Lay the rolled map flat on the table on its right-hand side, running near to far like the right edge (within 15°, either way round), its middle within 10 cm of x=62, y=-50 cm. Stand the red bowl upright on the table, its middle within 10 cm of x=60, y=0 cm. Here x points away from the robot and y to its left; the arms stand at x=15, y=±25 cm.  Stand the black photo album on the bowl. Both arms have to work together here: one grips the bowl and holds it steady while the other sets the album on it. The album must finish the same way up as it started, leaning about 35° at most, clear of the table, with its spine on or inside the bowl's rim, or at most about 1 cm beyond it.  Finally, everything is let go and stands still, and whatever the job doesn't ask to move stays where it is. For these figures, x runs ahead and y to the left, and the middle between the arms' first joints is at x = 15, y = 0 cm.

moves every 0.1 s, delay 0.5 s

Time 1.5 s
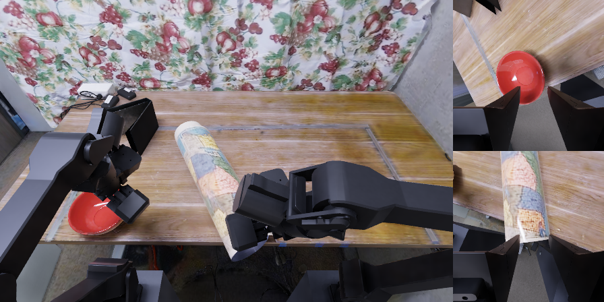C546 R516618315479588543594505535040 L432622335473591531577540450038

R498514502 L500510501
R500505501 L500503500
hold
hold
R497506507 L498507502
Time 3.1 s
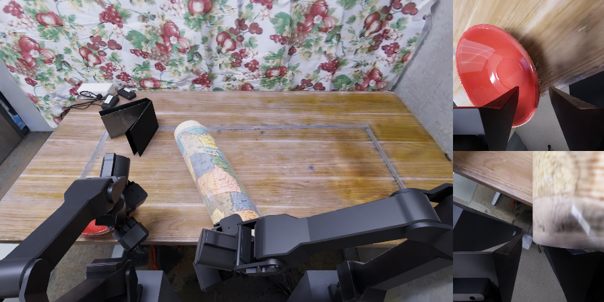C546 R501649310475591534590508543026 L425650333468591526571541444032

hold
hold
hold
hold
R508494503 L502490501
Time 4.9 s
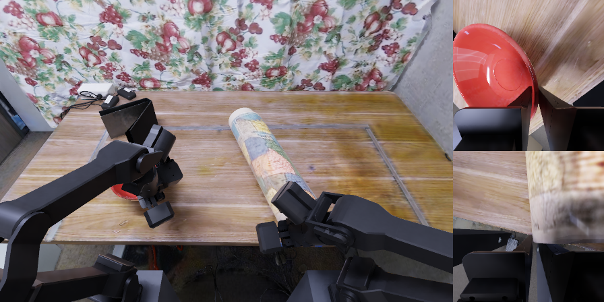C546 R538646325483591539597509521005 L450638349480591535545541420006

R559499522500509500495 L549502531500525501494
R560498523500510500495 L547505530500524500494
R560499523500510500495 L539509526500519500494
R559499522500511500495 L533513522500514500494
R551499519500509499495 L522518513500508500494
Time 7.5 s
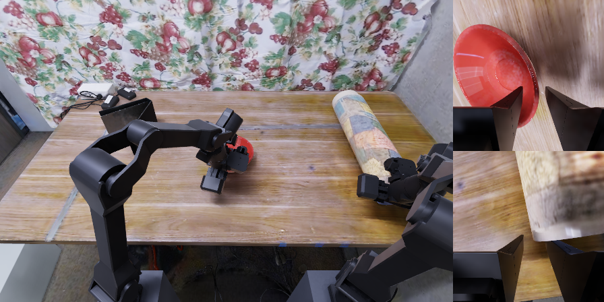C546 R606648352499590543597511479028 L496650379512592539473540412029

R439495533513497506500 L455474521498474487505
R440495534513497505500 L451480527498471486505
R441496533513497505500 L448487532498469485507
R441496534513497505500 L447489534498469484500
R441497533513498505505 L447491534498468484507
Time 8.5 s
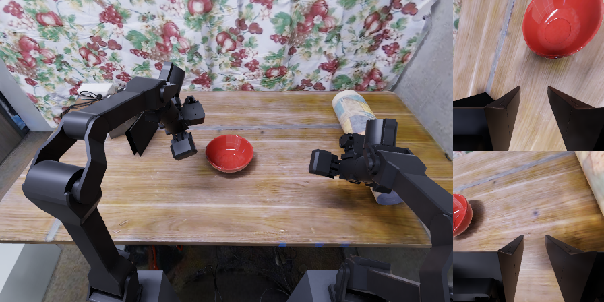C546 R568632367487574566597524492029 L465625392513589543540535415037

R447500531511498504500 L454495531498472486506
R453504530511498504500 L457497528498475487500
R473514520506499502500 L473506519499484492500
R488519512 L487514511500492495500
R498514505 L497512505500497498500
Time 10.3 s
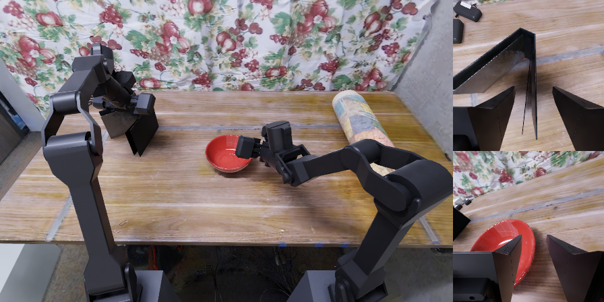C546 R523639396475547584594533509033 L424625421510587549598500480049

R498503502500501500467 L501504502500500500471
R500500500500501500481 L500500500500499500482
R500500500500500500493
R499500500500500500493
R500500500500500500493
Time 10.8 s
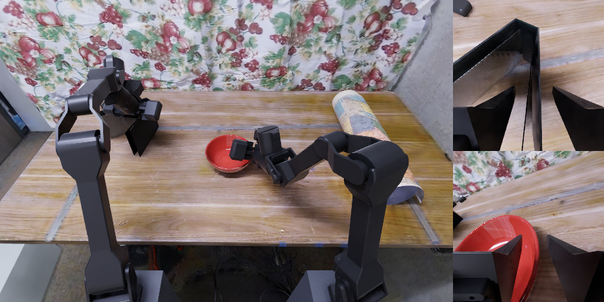C546 R519648402475547584594533509026 L426636427510587548598500480044

hold
hold
hold
L500497500500500500480
L500495500500501500480
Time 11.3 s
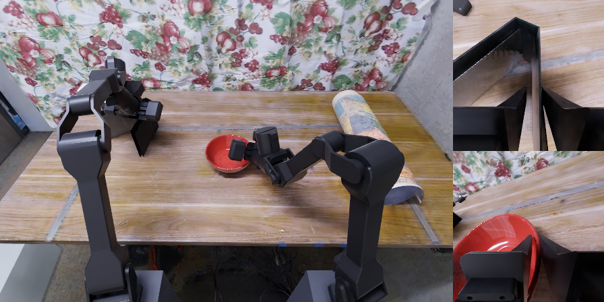C546 R519648402476547585594533508007 L426636427509587548598500481020

L500495501500500500493
L499498500
hold
hold
hold
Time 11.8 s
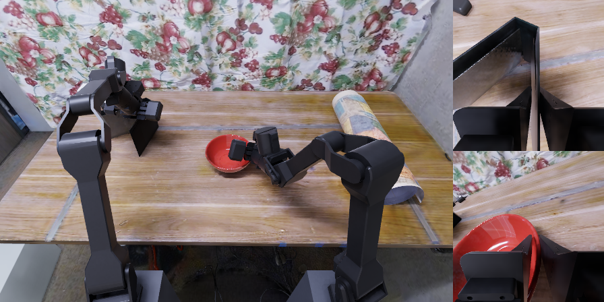C546 R519648402476547585594533508007 L426636427509587548598500481004

L500499501
L501499501
hold
hold
hold
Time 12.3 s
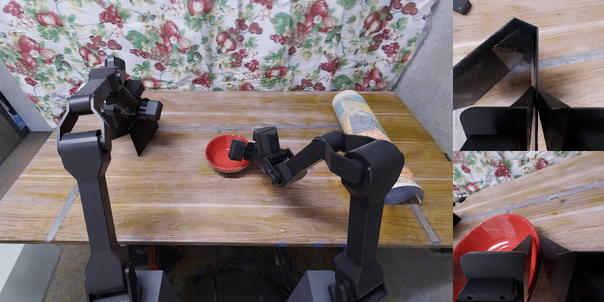C546 R519648402476547585594533508007 L426636427509588547598500481001

hold
hold
hold
hold
hold
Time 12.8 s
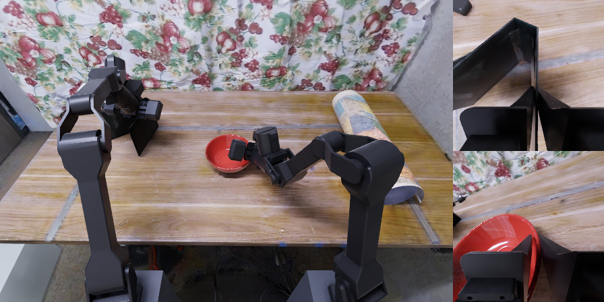C546 R519648402476547585594533508007 L426635427509588547598500481001

hold
hold
hold
hold
hold
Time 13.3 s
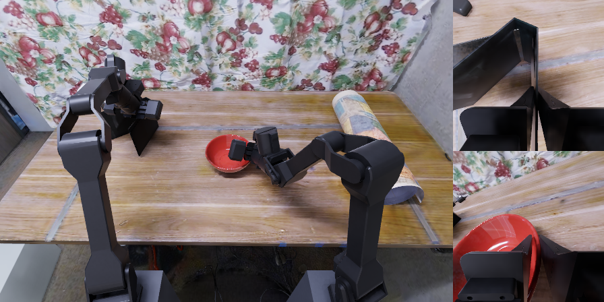C546 R519648402476547585594533508007 L426635427509587548598500481001

hold
hold
hold
hold
hold
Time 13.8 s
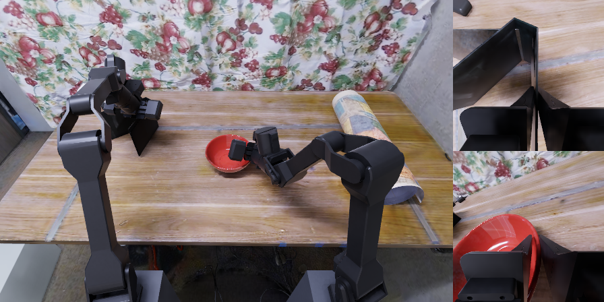C546 R519648402476547585594533508007 L426635427509587548598500481001

hold
hold
hold
hold
hold
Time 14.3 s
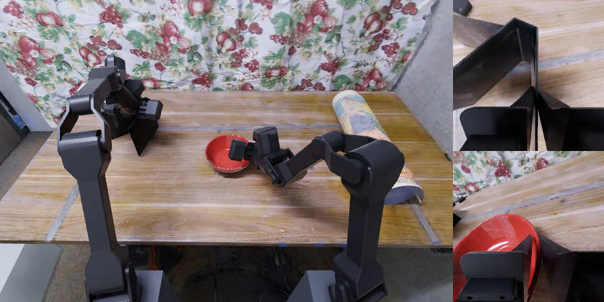C546 R519648402476547585594533508007 L426635427509587548598500481001

hold
hold
hold
hold
L503492495
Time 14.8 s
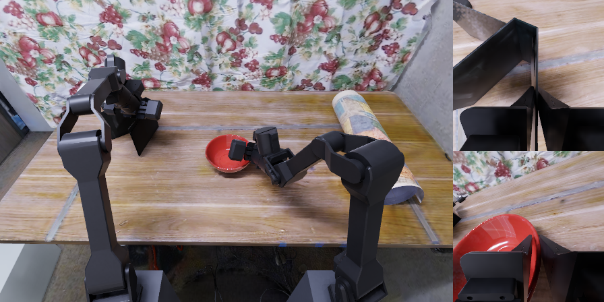C546 R519648402476547585594533508007 L426635427509587548598500481001

L508482490
L519470482501503500499
L528460477501506499499
L543466475503514498499
L554472476505521497499
L561480478506526496499
L562482479505528496499
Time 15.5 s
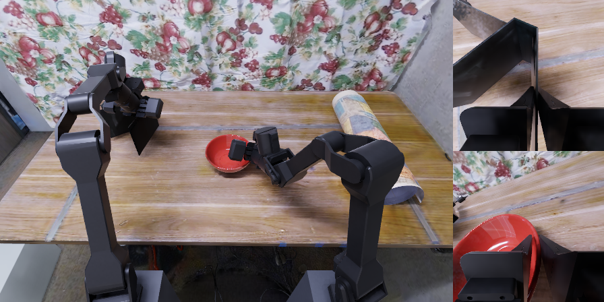C546 R519648402476547585594533508007 L428631425509587548598500481001

L562483478505526497499
L562484478505524497499
L560489479504516497499
L557494481502509498499
L543498485501504499499
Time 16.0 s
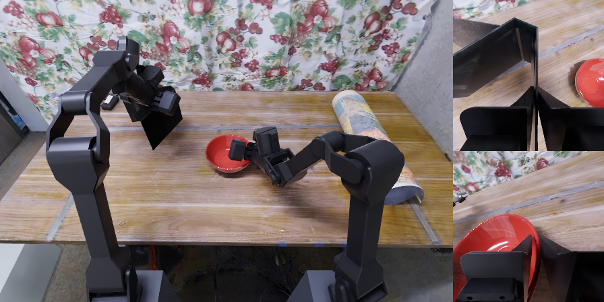C546 R519648402476547585594533508007 L452616414529583548588497452001

L530499490
L514499495
L505499498
hold
hold
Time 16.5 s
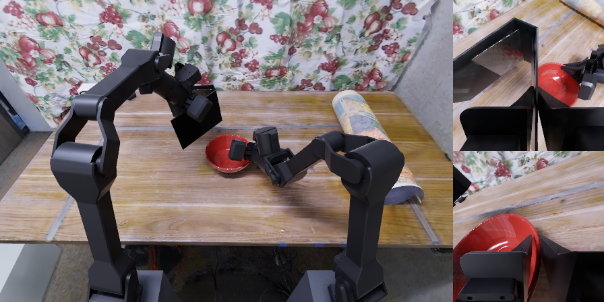C546 R519648402476547585594533508007 L482610404546579542570498428001

hold
hold
hold
hold
hold
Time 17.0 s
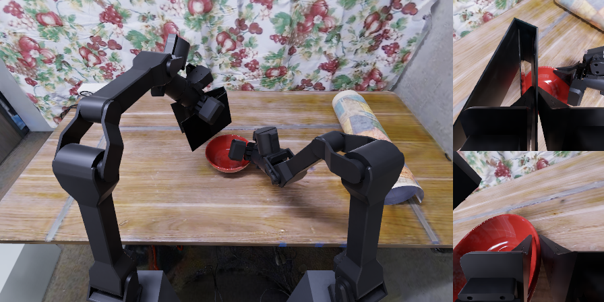C546 R519648402476547585594533508007 L487610402546579542570498428001

hold
hold
hold
hold
hold
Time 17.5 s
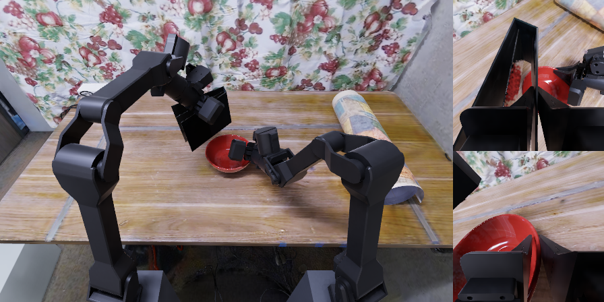C546 R519648402476547585594533509007 L487610402546579542569498428001

hold
hold
L509502497499499503499
L518506494498499505499
L530510489496500508499
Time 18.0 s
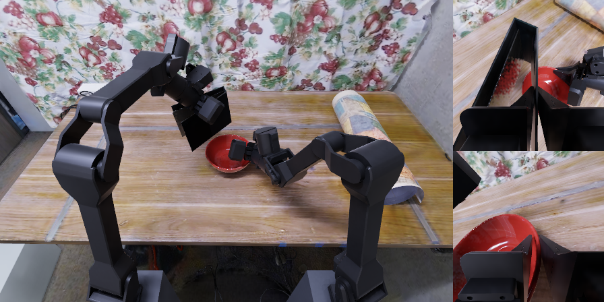C546 R519648402476547585594533509007 L487610402546578542569498428001

L536514487495499511499
L528518490495499507499
L518522494495499503499
L506519499496499500499
L501514500
L499510501
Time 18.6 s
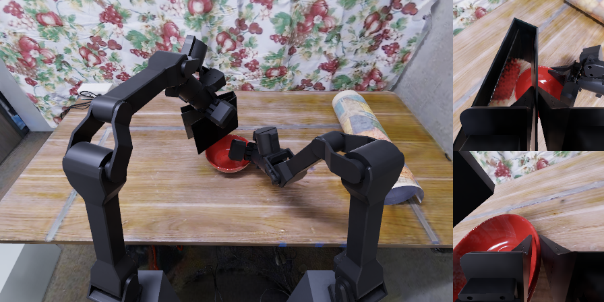C546 R519648402476547585594533509007 L496612399539583539569501428001

L499509501
L500506500
L500503499
L499501500499500500514
L500502500499500500506
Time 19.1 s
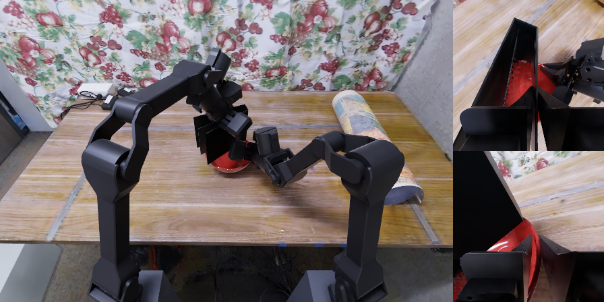C546 R519648402476547585594533509007 L503621397534587535570501428001

hold
L500502499499500500495
L499502500500500500505
L499502500
L499502499
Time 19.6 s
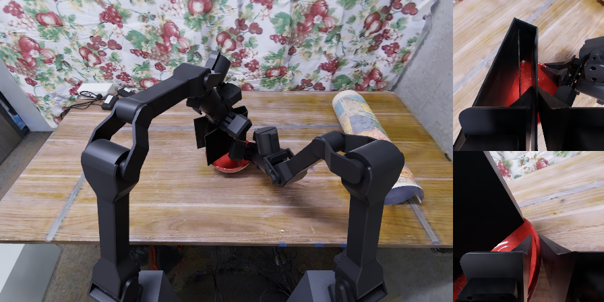C546 R519648402476547585594533508007 L503622397535587535570501428007

L499502499
L499502500499500500506
L499502500499500500506
hold
L500502500
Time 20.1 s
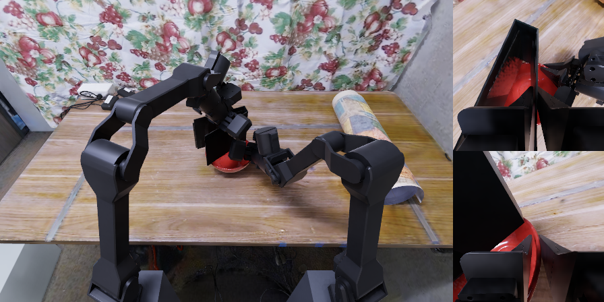C546 R519648402476547585594533508007 L503622397535587535570500428003

L500502500
hold
L499502499
L499502499
L499502499
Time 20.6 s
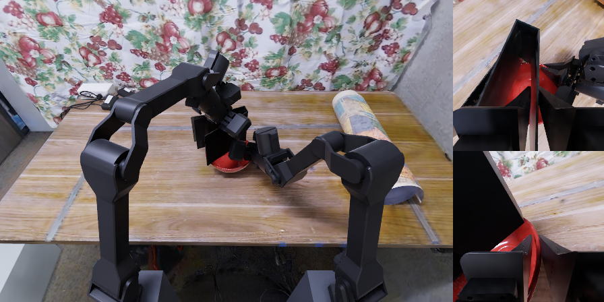C546 R519648402476547585594533508007 L503622397536587535570500428009

hold
hold
R500500500500500500517 L499491499
R500500500500500500517 L499481499
R503492497500500500516 L497470497
R506484493 L494465496
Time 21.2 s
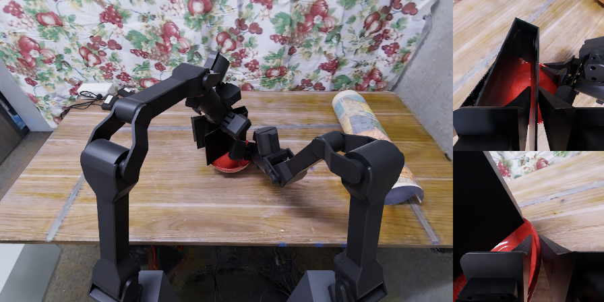C546 R519648402476547585594533508007 L503622397536587534570500428009

R513478488 L482466492
R517476484 L470468489
R526478481 L471477490
R532480479 L478483492
R529486482 L490493495
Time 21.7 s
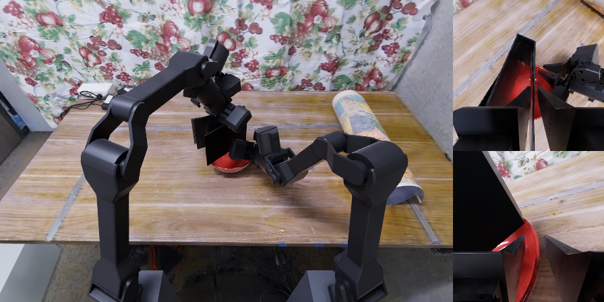C546 R519646401476547585594533508025 L502613396536587534570500428009

R521489486 L497499498
R510495493
R503498497
hold
hold
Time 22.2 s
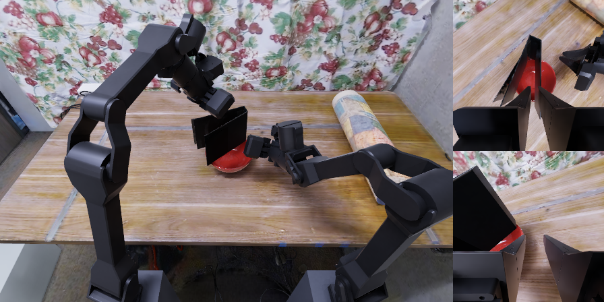C546 R531636393476547585594534508025 L491600393536587535570500428009

hold
hold
hold
hold
hold
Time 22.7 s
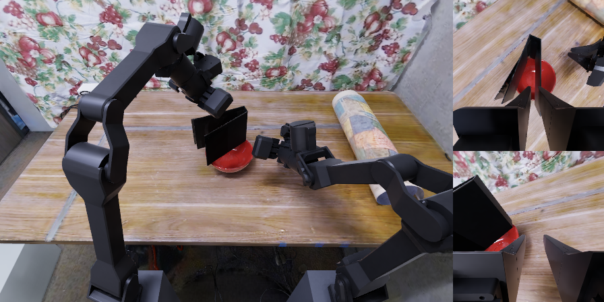C546 R535633390475547585594534508025 L491600392536587534570500428009

hold
hold
hold
hold
hold
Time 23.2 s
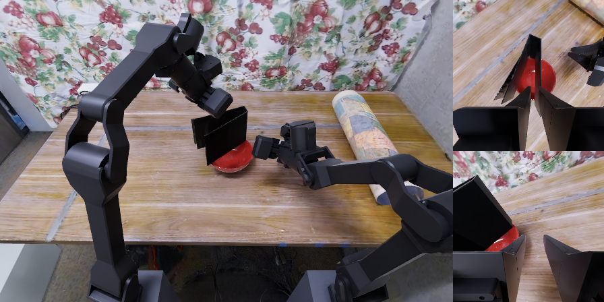C546 R535633390475547585594534508025 L491600392536587534570500428009

hold
hold
hold
hold
hold
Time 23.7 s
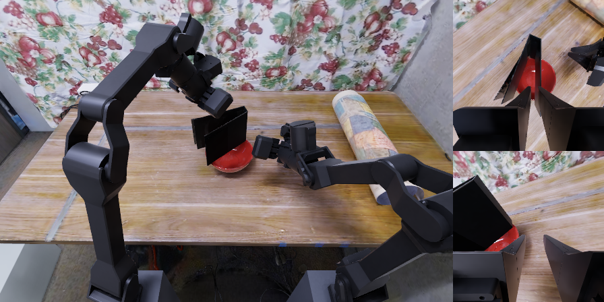C546 R535633390475547585594534508025 L491600392536587534570500428009

done
